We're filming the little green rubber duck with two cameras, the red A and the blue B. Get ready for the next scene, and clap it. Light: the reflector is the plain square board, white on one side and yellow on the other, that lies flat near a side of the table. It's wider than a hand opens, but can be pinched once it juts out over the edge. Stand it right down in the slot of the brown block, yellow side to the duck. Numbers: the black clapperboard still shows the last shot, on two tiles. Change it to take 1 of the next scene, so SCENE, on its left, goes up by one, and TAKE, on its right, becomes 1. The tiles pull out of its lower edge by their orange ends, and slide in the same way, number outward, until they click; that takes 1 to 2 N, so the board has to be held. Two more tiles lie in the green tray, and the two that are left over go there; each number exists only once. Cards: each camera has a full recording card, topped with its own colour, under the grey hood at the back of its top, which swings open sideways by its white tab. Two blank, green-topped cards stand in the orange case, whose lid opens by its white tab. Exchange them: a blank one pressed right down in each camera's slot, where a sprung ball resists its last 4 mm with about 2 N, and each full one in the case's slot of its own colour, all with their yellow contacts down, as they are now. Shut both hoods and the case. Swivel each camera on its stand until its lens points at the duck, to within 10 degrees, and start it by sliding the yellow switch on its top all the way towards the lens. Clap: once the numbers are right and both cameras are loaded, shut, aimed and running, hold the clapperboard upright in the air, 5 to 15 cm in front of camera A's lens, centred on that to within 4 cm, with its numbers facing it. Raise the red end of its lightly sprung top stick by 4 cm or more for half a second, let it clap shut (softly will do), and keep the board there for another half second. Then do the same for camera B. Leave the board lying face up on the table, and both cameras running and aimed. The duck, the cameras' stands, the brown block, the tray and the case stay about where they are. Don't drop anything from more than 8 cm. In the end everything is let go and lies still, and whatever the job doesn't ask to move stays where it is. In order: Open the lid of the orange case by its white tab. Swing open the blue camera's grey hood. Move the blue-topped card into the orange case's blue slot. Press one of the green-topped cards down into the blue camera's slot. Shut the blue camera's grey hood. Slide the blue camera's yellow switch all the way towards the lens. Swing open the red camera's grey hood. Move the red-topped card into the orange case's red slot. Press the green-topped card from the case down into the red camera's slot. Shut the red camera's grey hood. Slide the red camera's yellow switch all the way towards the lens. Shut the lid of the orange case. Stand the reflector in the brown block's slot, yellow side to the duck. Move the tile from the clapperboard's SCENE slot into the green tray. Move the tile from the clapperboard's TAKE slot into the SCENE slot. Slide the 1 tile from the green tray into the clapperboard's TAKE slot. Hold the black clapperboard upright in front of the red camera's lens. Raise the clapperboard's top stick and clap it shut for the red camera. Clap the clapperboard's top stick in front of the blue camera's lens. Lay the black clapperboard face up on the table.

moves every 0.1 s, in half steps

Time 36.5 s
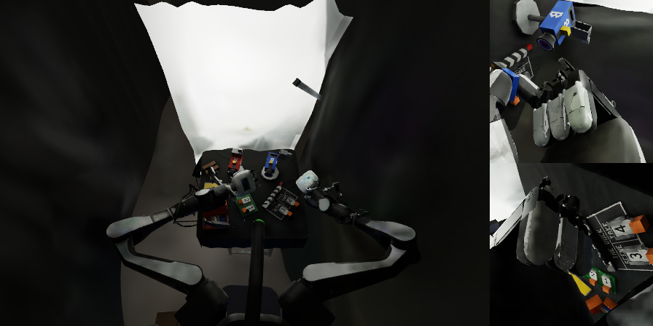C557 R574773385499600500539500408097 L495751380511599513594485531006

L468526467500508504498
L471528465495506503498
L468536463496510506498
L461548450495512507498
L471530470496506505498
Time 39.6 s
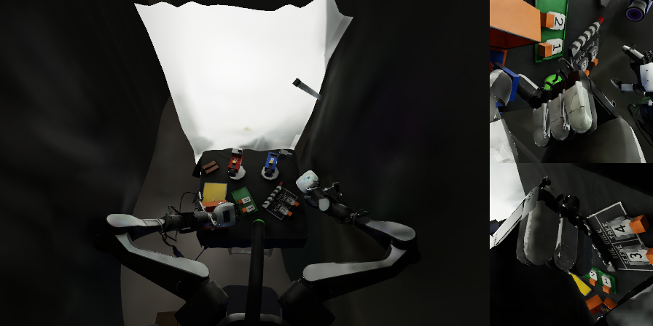C557 R574773385499600500539500408097 L475778357500600501599500513006

L503514496
L502514499
L502516499
L500516500
L500514500
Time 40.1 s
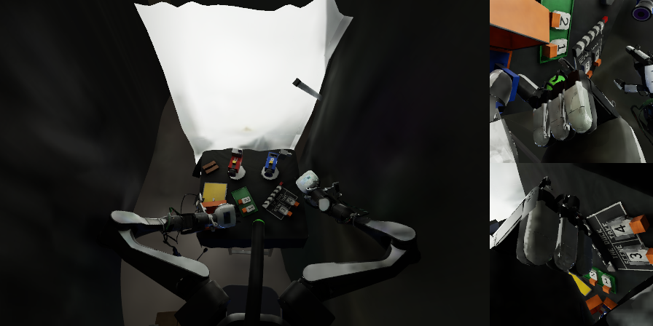C557 R574773385499600500539500408097 L475781356500600500599500513006

L500516500
L500514500
L500516500
L500516500
L500514500
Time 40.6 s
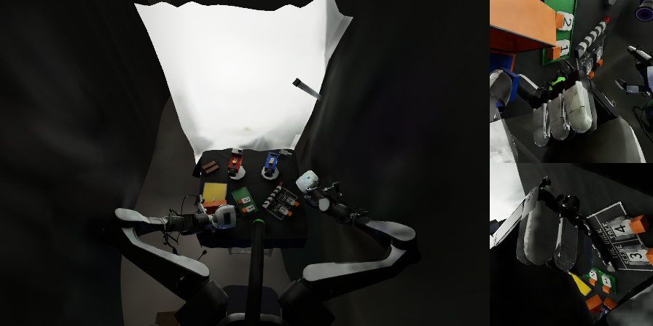C557 R574773385499600500539500408097 L476783357501600501599499512006

L500500500
L500500500500500500498
hold
hold
hold
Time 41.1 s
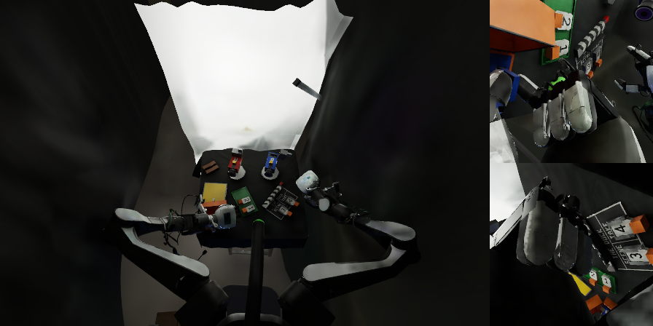C557 R574773385499600500539500408097 L476783357502600501599498512006

hold
L500502500500500500520
L500502500500500500520
L500502500500500500514
L500500500500500500510
L499500498500500500507
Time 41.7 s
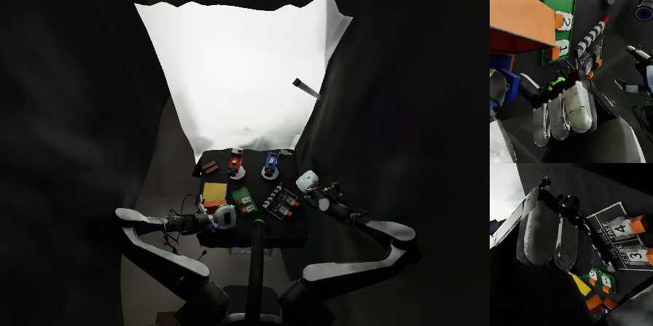C557 R574773385499600500539500408097 L476783357502600501599498512015

L499500498500500500506
L500500500500500500505
L500500500500500500505
L497478499500500500505
L497454499500500500505
L469438500502500504505
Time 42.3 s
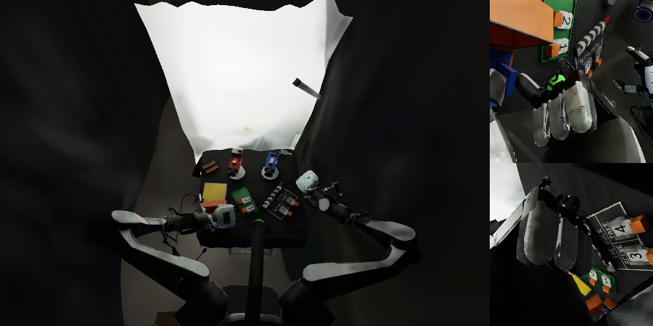C557 R574773385499600500539500408097 L475780356501600498599499513016

L448430499505502502505
L428452499505502502505
L427474497505500502505
L436492494501500502505
L463496498500498500505
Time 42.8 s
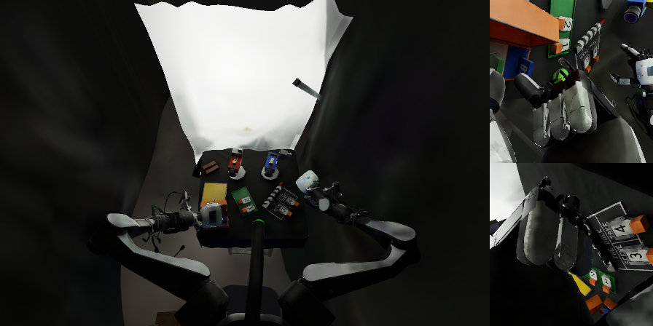C557 R574773385499600500539500408097 L461773354500600499599500512016

L474502502
L479510497
L478516496
L483514497
L490510498
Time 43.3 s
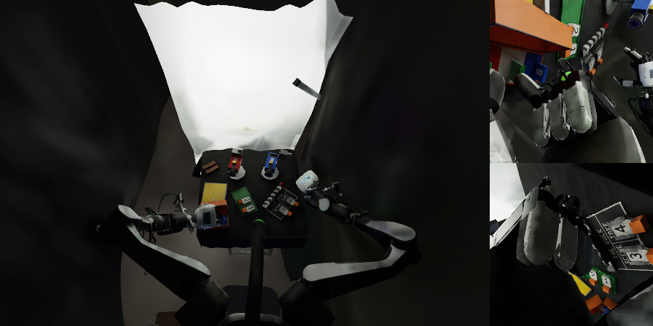C557 R574773385499600500539500408097 L456775353500600500599500512016

L490508498
L490508498
L492508497
L491508500
L496504500
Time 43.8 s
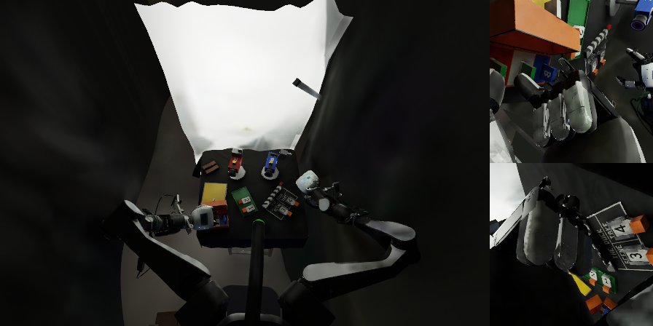C557 R574773385499600500539500408097 L453777353500600500599500512016

hold
hold
hold
hold
hold
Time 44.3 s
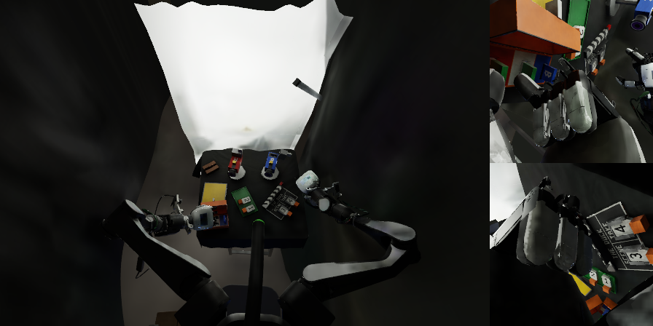C557 R574773385499600500539500408097 L453777353500600500599500512016

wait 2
L503510501
L504518500
L504522498
L501518497
L500516500
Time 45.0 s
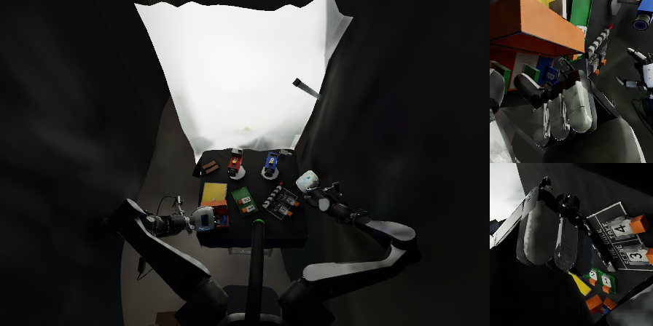C557 R574773385499600500539500408097 L454780353501600500599499512016

L500516500
L499516498
L499518498
L499512498
L499506498
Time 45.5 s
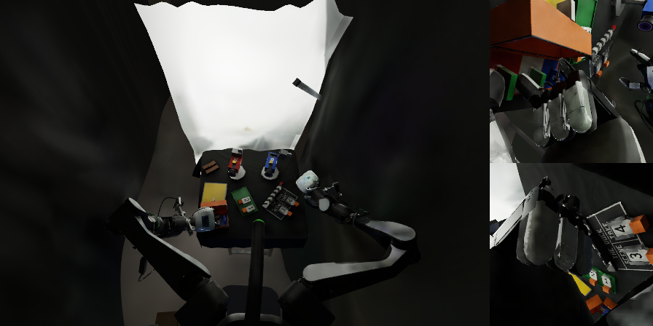C557 R574773385499600500539500408097 L454783353501600500599499512016

hold
hold
hold
L500500500500502500482
L500500500500502500482
L500500500500500500490
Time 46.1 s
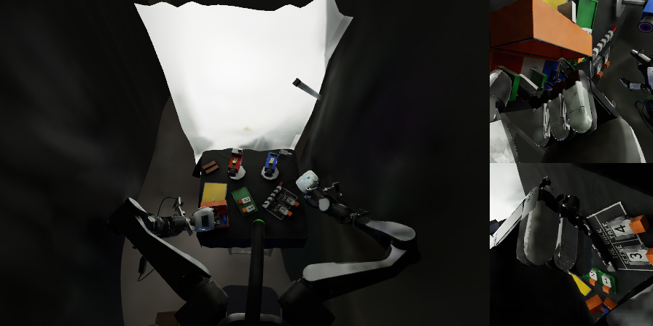C557 R574773385499600500539500408097 L453783354501600500599499512006

hold
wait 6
L500482500
L500464500
L513438509504498500498
L527422518508496498498
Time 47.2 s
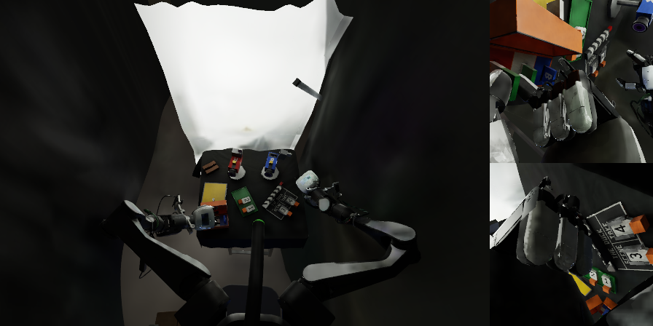C557 R574773385499600500539500408097 L455777354501600500599499514006

L554414531512492492498
L567414540515488490498
L575416542518486486498
L576416540516488483498
L576420540512488480498
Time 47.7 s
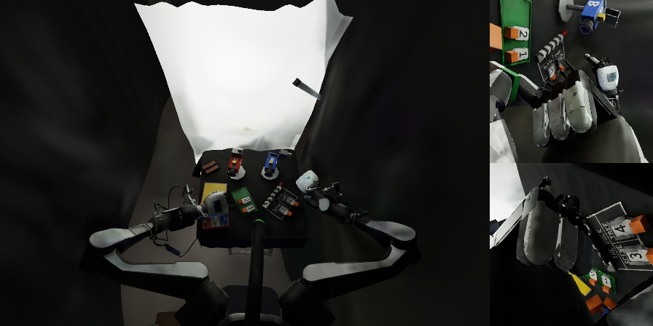C557 R574773385499600500539500408097 L471759361512599509597487522006

L576422544513490482498
L568442546509492487498
L566460545504496491498
L559472546501496493498
L537482533
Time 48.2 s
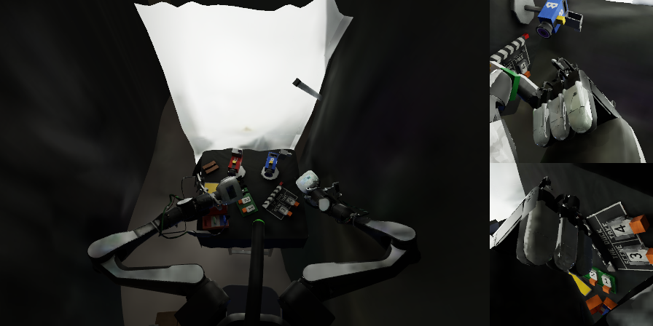C557 R574773385499600500539500408097 L487745373522596516593474527006

L536492536499496498498
L542496548496494500498
L551494561494494501498
L539496541
L536496544502494504498
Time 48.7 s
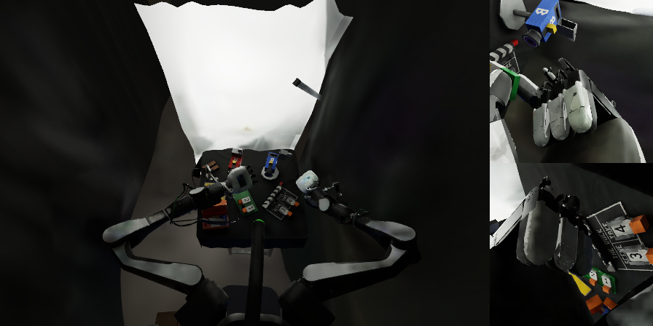C557 R574773385499600500539500408097 L495744383521597514592476532006

L541498551496490505498
L554500558490488503498
L540498538495494503498
L541498540495490503498
L541498551493484504498
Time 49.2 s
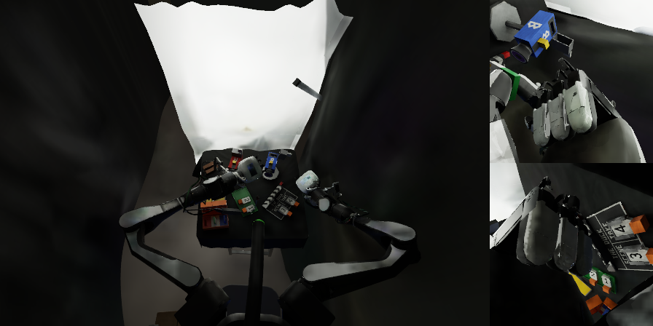C557 R574773385499600500539500408097 L504745394518598509588480543006

L551496564496482506498
L539494541501492506498
L541496540498488505498
L543498550493478504498
L550496562495476507498
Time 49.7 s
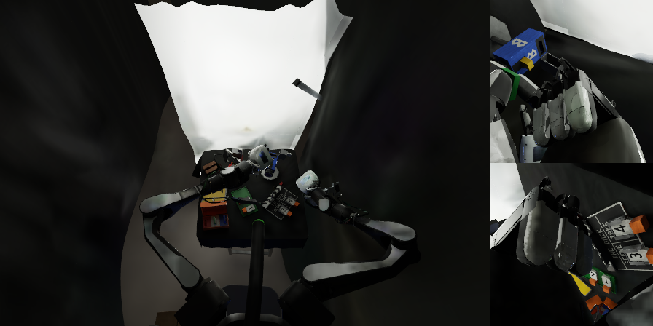C557 R574773385499600500539500408097 L512745404513599507583486555006

L558494560494474505498
L559496560493470504498
L548498545496476505498
L547496544498474505498
L547498548497468504498
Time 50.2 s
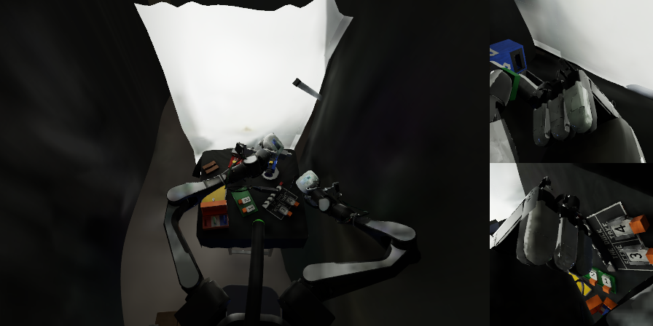C557 R574773385499600500539500408097 L523745419508600504566492575006

L534496536497478504498
L535498529497478504498
L532500528496472502498
L525502528497474504498
L527506518499478503498
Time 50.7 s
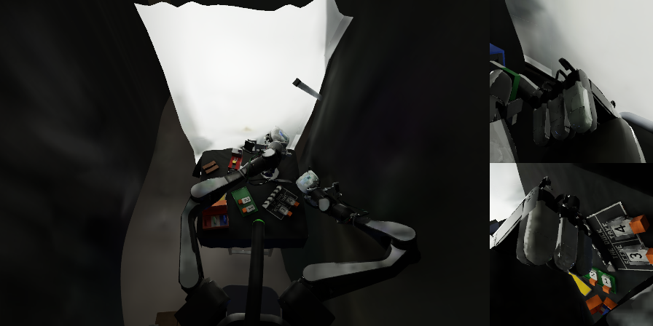C557 R574773385499600500539500408097 L529746426505600502549496587006

L522510513499478503498
L515510512498478505498
L513510509497484504498
L511514504497484504498
L508516503497482504498
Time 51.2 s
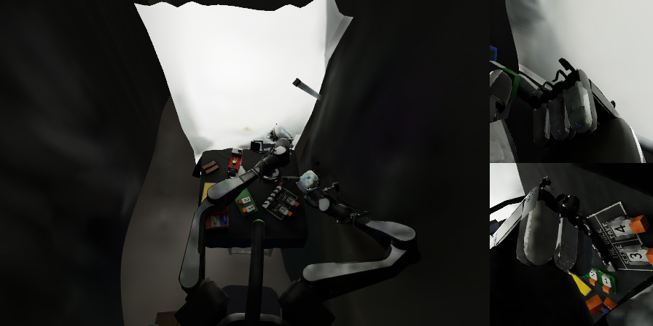C557 R574773385499600500539500408097 L532747429502600502535498594006

L505516502497480504498
L508514503497480504498
L507508501498486501498
L507504496
L504502498
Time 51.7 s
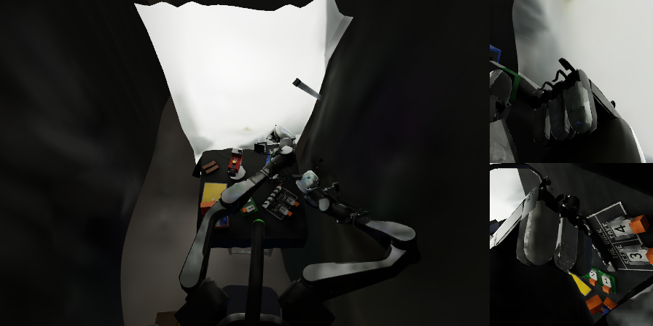C557 R574773385499600500539500408097 L533749430501600500524499597006

hold
hold
hold
hold
L499506503
L498510505
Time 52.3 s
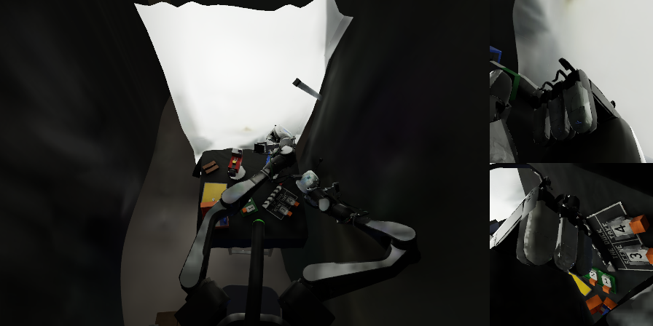C557 R574773385499600500539500408097 L532750430501600500523500597006

L500512504
L501512502
L503512501
L503510501
L501510502
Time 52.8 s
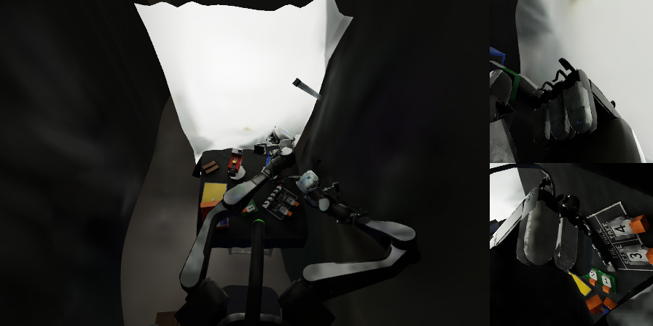C557 R574773385499600500539500408097 L533753430501600500523500597006

L500514500
L500516500
L499520498
L499524498
L498528496
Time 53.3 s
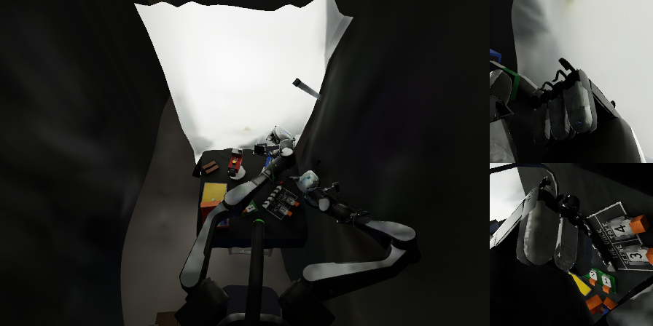C557 R574773385499600500539500408097 L533753431500600503524498597006

L498532496
L497538495
L500500500500500500499
L500500500
L499504498
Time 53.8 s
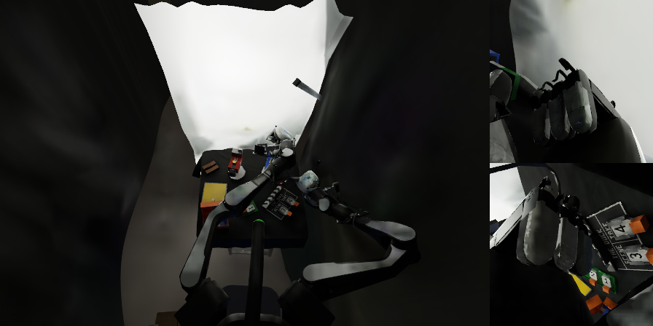C557 R574773385499600500539500408097 L533753432499600503524497597006

L499504498
L499504498
L499500498
L501494497
L502494495503506496499
L504494491506510495499
L497496495506510499499
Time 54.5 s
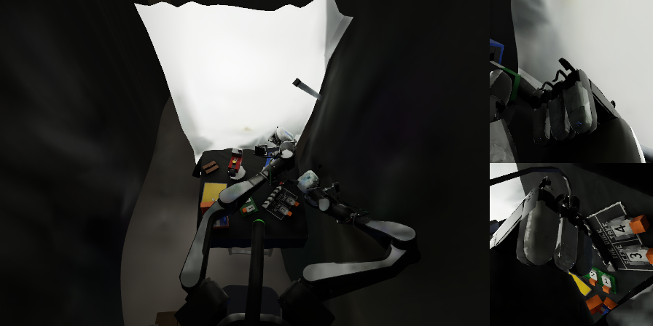C557 R574773385499600500539500408097 L535752430503600504528495596006

L490502498505506502499
L490502503
L493500504
L495500503
L496500502
L496500502
hold
